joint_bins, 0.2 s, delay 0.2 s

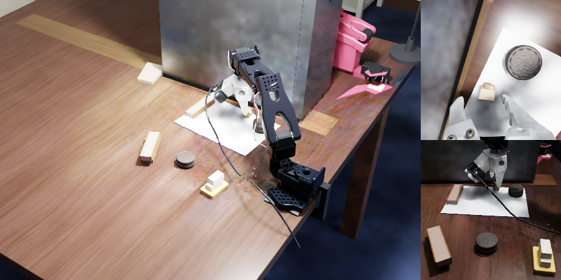R joints 36 44 -45 89 -25, 208 -176 32, -9 -9 -99, -39 92 -5, 45. Camera -382 822 833, 45 -65 -62, -82 -57 0

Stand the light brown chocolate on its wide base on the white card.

129 132 127 127 128 95
